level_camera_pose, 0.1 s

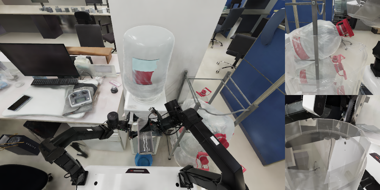R 13 536 253, -86 50 -13, 48 86 17, 69. L 3 638 342, 100 7 -2, -2 -2 -100, 74. Camera 834, 0 73 69, 100 0 0
R503634313414550487548586517069 L501660335600507498498498400074

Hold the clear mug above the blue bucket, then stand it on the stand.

R503638313414551506549576542028 L501660335600507498498498400032
